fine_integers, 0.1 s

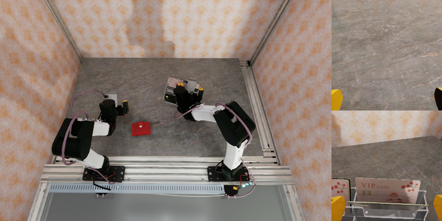R 435 -134 126, 91 -29 -30, -29 -96 4, 93. L 372 289 64, 88 9 -47, 8 -100 -3, 93. Camera -165 1 938, 49 0 -87, 1 -100 0
43546,-13361,12556,23557,-3152,17188,9266,37183,28915,6449,-26372,-874,-15746,9296

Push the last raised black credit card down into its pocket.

43936,-13242,13531,23265,-3667,17513,9273,37183,28920,6455,-26359,-879,-15761,9300
